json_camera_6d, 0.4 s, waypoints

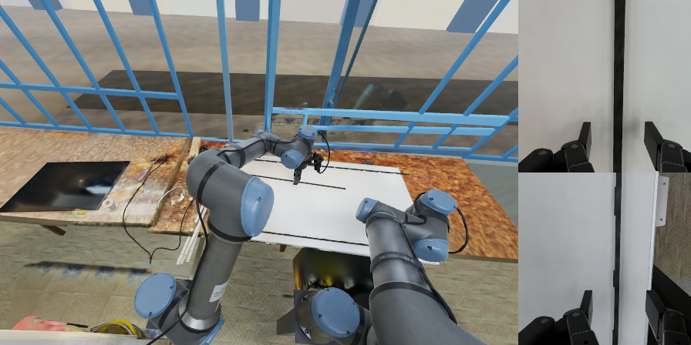R 503 278 794, 0 64 77, -13 76 -64, 49. L 190 35 1035, -1 64 77, -18 75 -63, 49. Camera 899, 3 -64 -77
{"right": {"position": [0.503, 0.278, 0.794], "rotation": [0.992, 0.096, -0.083, -0.127, 0.759, -0.638], "gripper": 0.049}, "left": {"position": [0.190, 0.035, 1.035], "rotation": [0.984, 0.141, -0.107, -0.177, 0.753, -0.634], "gripper": 0.049}}

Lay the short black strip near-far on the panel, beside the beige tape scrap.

{"right": {"position": [0.503, 0.278, 0.794], "rotation": [0.992, 0.096, -0.083, -0.127, 0.759, -0.639], "gripper": 0.050}, "left": {"position": [0.189, 0.041, 1.041], "rotation": [0.984, 0.142, -0.107, -0.177, 0.752, -0.635], "gripper": 0.050}}
